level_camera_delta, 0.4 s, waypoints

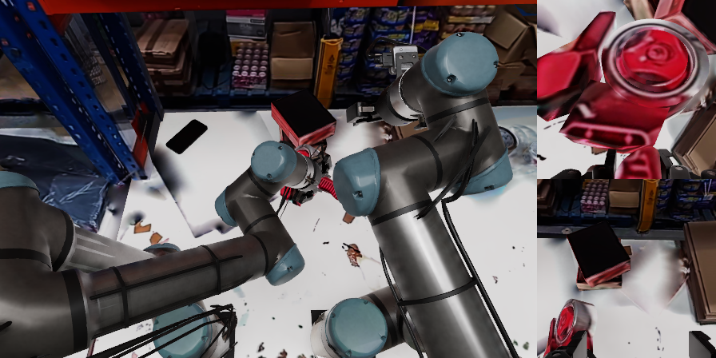R 223 522 481, -1 86 50, 100 -1 4, 87. L 132 735 461, 44 82 36, 51 -56 65, 39. Camera 950, -1 84 54, 100 1 0

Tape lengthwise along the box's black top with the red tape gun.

L557445666532492467461
